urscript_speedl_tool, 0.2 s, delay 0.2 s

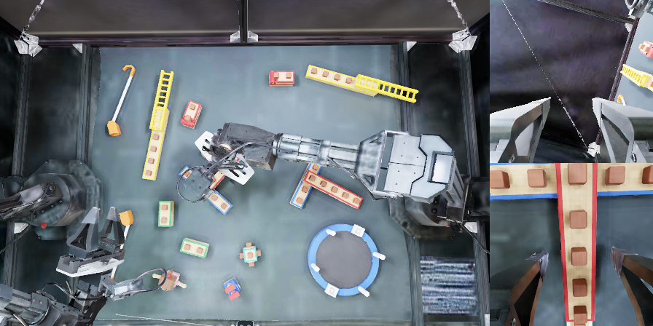R -65 826 79, -15 97 -18, -75 1 66, 61. L -285 649 -27, 25 -9 96, 26 97 2, 43. Camera 853, -1 99 11, 100 1 0

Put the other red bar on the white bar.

speedl(in_tool([-0.002, 0.001, 0.001, 0.00, 0.00, 0.00]), a=5) # right
rq_move(0) # right
speedl(in_tool([0.000, 0.000, 0.000, 0.00, 0.00, 0.00]), a=5) # left
rq_move(73) # left
